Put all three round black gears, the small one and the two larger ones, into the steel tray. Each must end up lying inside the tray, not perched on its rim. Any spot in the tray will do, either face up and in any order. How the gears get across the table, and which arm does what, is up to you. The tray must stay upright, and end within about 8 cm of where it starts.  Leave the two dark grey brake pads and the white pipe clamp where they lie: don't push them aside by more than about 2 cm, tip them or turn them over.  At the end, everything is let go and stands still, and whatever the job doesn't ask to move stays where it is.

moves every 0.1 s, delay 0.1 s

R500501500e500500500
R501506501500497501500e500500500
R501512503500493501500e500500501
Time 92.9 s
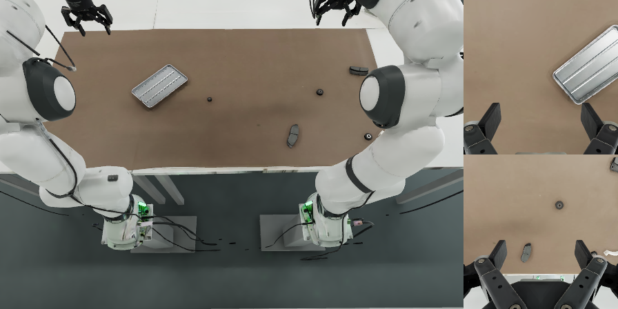C564 R585655455497600495600503497088e592600340 L375666458498600499599503510088e388601340

R502521505501488502500e501500501
R504530507501484503500e501500501
R505538508502481504500e502500501
R506543507502478505500e502500501
R506548506503475506500e503500500
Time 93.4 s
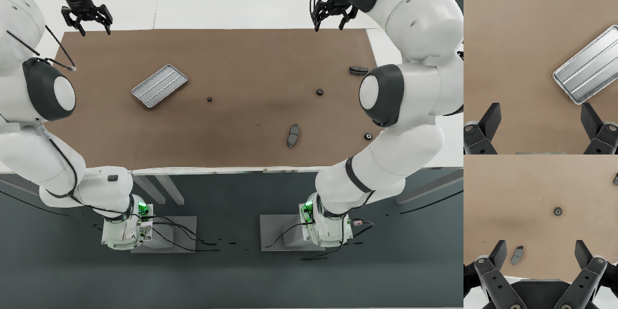C564 R586663457497600496599503513088e592600341 L375666458498600499599503510088e388601340

R506552504503473507500e503500500
R507555501503472507500e503500500
R508557499504471507500e503500500
R509559496504470507500e503500499
R509559493505469507500e504500499
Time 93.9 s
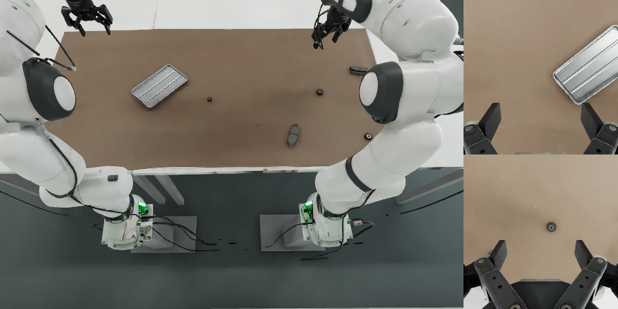C564 R590683459493600497588507547088e593601342 L375666458498600499599503510088e388601340

R510559490505469506500e504500499
R511558488506470505500e504500499
R511556485506471505500e504500498
R510554483506472504500e503500498
R509551481506473504500e503500498
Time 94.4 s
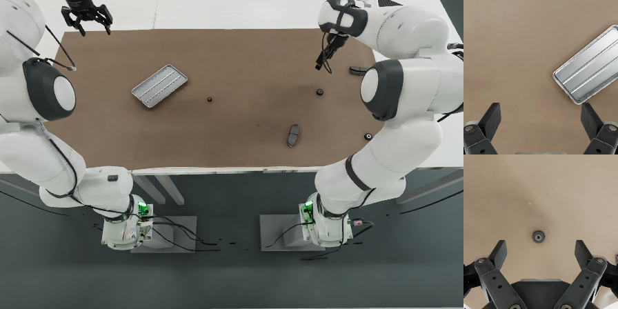C564 R595705457490599499563507577088e594601343 L375666458498600499599503510088e388601340

R508547481506474503500e503500499
R508542481506477503500e503500499
R507537481505479502500e502500499
R507532482505482502500e502500498
R505526485504485502500e502500499
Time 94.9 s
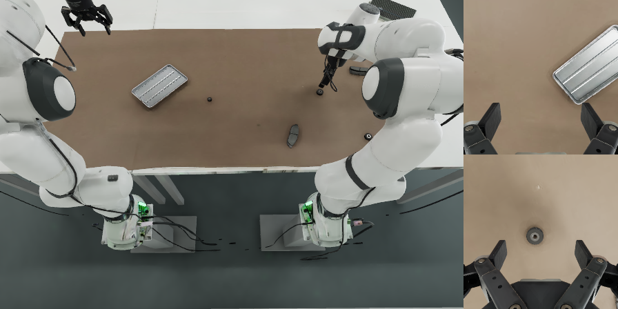C564 R600723449488599501534503594088e595601344 L375666458498600499599503510088e388601340

R503520488504489502500e501500499
R501513492503492502500e501500499
R500507496502495502500e501500499
R499503498502498502500
hold
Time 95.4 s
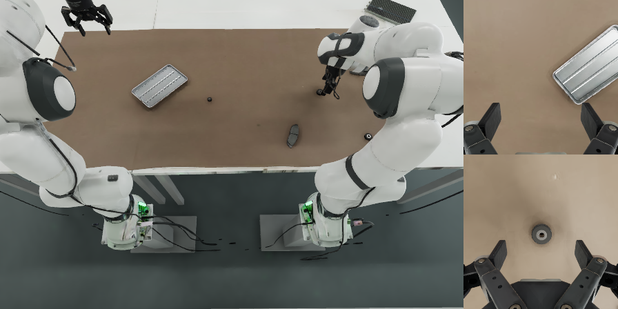C564 R602728446488599502524501597088e596601344 L375666458498600499599503510088e388601340

R498501499
R498501499
R498501499
hold
hold
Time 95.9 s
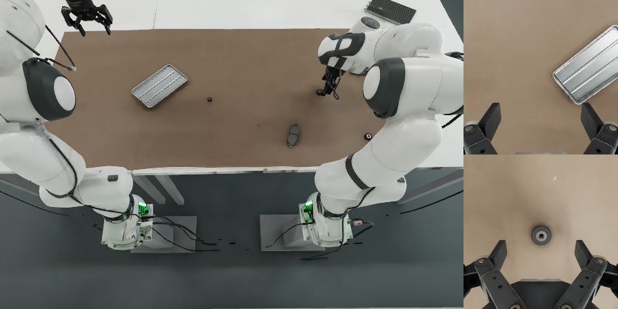C564 R601728446486599503524500597088e596601344 L375666458498600499599503510088e388601340

hold
hold
hold
R500506501500500500468
R501512502500500500468
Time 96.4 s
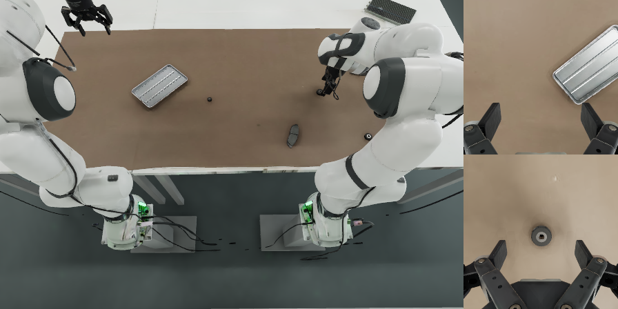C564 R601729446486599504524500597088e596601344 L375666458498600499599503510088e388601340

R501513502500500499469
R501516502499499499485
R500518503
R500515504
R501514504
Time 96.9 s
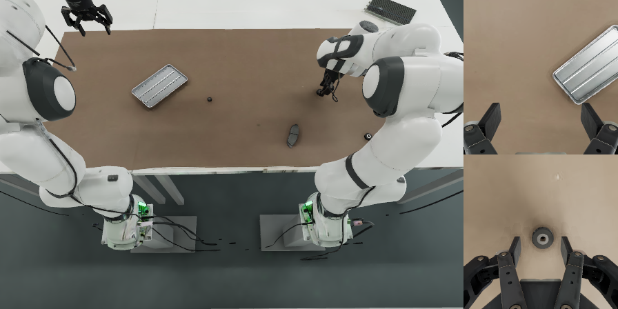C564 R601732446486599504524500597056e596602345 L375666458498600499599503510088e388601340

R501513504
R501511504
R500511504
R500510504
R500510504
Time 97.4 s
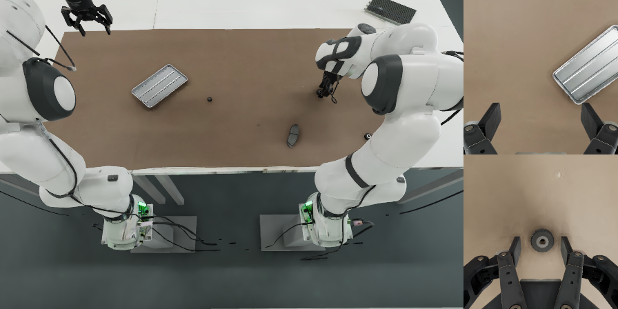C564 R601734446487599504524500597056e596602347 L375666458498600499599503510088e388601340

R500509503
R500509503
R500509503
R500509503
R500509503
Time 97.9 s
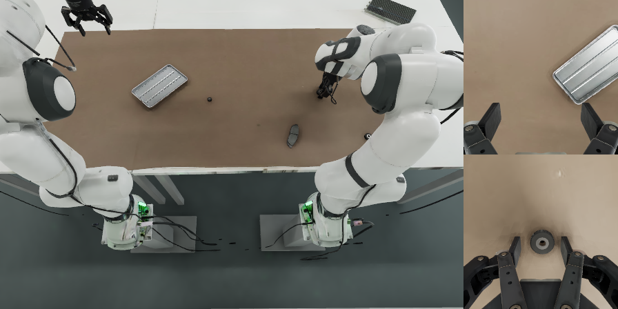C564 R601736446487599503523500597056e596603348 L375666458498600499599503510088e388601340

R500508503
R500508503
R500509503
R500509503
R500509503
R499509503
R499509503
R500509503
R500509503
R499509503
R499509503
R499499503
R499490503
R499492503
R499494503
R500494503
R500494503
R500494503
R500494503
R500494503
R500495502
R500496501
R500497500
